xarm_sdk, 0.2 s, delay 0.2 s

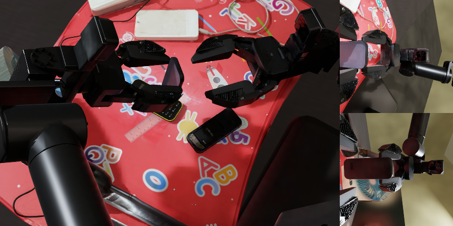R 304 -72 140, 63 76 17, 77 -64 0, 63. L 337 -29 186, -56 -67 -50, -77 64 0, 50. Camera 126 324 985, 20 -33 -92, -85 -52 0
right.set_servo_cartesian([304.0, -72.1, 139.7, -0.6, -80.1, -129.3])
right.set_gripper_position(655)
left.set_servo_cartesian([337.4, -29.4, 185.5, -179.9, -60.1, -130.0])
left.set_gripper_position(516)

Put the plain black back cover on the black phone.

right.set_servo_cartesian([320.0, -51.7, 143.1, 3.2, -80.3, -132.9])
right.set_gripper_position(664)
left.set_servo_cartesian([337.3, -29.5, 185.7, -179.9, -60.2, -130.0])
left.set_gripper_position(405)
